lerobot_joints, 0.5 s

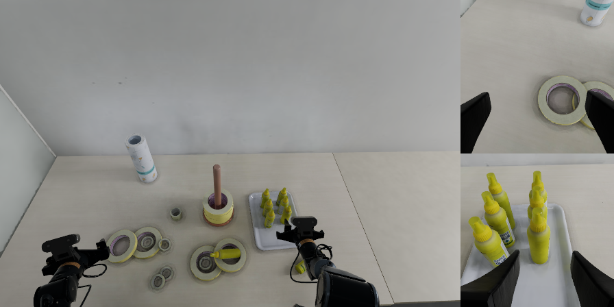R joints -15 83 -12 -27 -38 15, 312 -327 104, 87 1 -49, 0 -100 -2, 54. L joints 17 37 -27 2 37 -1, 204 365 198, 71 26 -66, 31 -95 -4, 99. Camera -92 -54 963, 66 -4 -75, -4 -100 2
{"right_j1.pos": -14.8, "right_j2.pos": 83.5, "right_j3.pos": -11.9, "right_j4.pos": -26.7, "right_j5.pos": -37.7, "right_j6.pos": 15.4, "right_grip.pos": 54, "left_j1.pos": 17.1, "left_j2.pos": 37.3, "left_j3.pos": -27.2, "left_j4.pos": 1.7, "left_j5.pos": 36.7, "left_j6.pos": -1.4, "left_grip.pos": 99}

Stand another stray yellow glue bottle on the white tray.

{"right_j1.pos": -11.0, "right_j2.pos": 73.1, "right_j3.pos": -27.3, "right_j4.pos": -2.7, "right_j5.pos": 20.2, "right_j6.pos": 22.2, "right_grip.pos": 55, "left_j1.pos": 17.1, "left_j2.pos": 37.3, "left_j3.pos": -27.2, "left_j4.pos": 1.7, "left_j5.pos": 36.7, "left_j6.pos": -1.4, "left_grip.pos": 100}
